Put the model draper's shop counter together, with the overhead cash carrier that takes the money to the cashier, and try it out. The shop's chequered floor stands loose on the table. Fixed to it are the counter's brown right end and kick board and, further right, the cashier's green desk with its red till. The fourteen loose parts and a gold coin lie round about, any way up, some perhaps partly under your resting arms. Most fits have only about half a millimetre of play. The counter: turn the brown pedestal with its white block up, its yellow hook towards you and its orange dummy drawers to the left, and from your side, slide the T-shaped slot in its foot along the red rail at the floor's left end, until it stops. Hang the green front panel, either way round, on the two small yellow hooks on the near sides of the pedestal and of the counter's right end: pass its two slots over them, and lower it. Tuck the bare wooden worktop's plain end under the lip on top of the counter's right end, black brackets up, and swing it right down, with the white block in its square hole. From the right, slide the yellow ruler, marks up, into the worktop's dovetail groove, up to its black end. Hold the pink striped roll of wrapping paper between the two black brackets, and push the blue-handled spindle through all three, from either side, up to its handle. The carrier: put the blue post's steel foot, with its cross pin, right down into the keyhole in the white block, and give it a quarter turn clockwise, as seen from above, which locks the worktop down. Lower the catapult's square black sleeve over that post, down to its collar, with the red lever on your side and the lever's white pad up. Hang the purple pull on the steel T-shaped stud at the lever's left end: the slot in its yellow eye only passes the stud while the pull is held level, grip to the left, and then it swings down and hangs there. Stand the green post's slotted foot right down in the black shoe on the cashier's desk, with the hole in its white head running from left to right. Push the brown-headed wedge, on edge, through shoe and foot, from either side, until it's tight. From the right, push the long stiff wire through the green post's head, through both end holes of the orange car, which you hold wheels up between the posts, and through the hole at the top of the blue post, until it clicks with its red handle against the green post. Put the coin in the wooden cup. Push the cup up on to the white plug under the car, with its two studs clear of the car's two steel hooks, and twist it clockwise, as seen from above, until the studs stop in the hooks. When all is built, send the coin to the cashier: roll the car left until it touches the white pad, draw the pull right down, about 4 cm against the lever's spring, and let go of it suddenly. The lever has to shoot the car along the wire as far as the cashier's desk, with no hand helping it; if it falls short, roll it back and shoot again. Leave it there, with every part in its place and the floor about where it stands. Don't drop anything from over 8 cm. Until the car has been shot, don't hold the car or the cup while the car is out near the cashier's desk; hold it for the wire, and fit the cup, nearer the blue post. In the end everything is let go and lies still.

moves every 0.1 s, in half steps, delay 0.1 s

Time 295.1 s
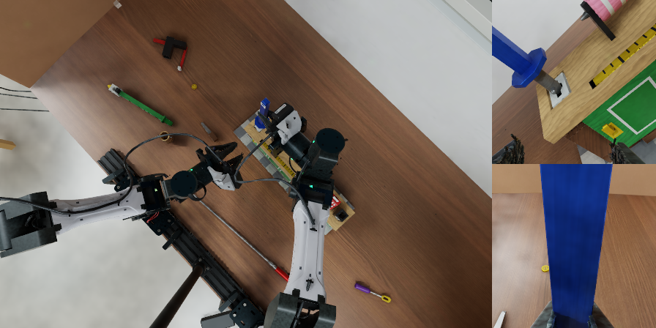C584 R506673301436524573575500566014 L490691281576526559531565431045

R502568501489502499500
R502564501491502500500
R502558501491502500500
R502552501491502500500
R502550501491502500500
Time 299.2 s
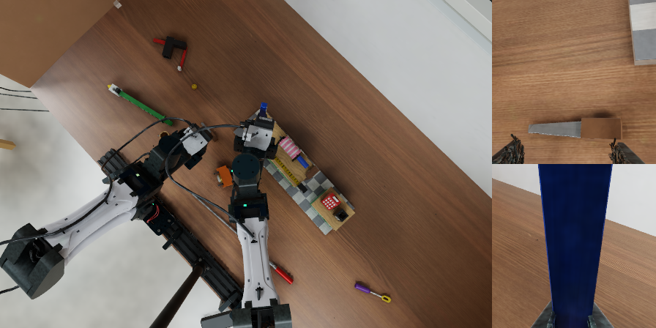C584 R507681300529528592595500470014 L462710296546563562569519430045

R501466498512562507490 L482450529497482485500
R500466496514562508490 L480450528500482484500
R497468494515562506490 L479446527500482484500
R494470494515560506490 L472444526500480484500
R502486496510554503490 L462430529501476482500
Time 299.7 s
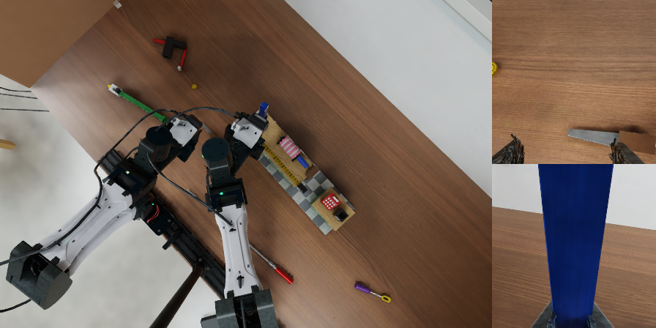C584 R507681300557529577580500440014 L457703301542562567578514438045

R508502498506546501490 L453418532503472481500
R507500499507530499490 L439402529504466480500
R505500498507520499490 L429394523506462480500
R504500500504512500490 L411382509507454479500
R504500502504508500490 L398378495507448479500
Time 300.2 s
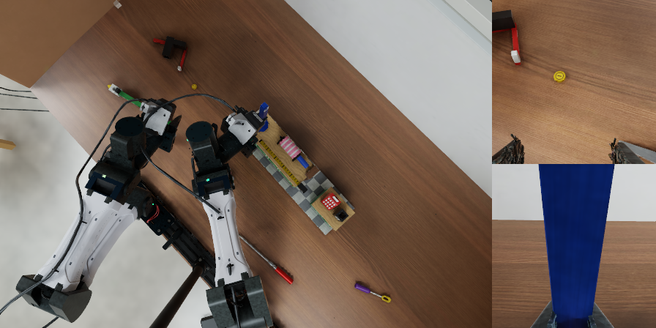C584 R507681300571528564567501426014 L444687305529558576591508459045

R502500501505506498490 L407406484506450485500
R502500501504506497490 L421438478503456490500
R502500501503506499490 L452472483499472493500
L472480494502482496500
L487484500504490497500
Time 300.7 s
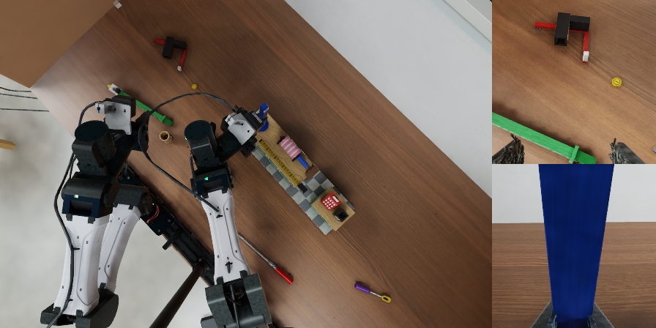C584 R507681300573527562565501424014 L429675302512557581599502484045

L489486499504492497500
L489486499503494499500
L490486497503494499500
L492488498
L496492500
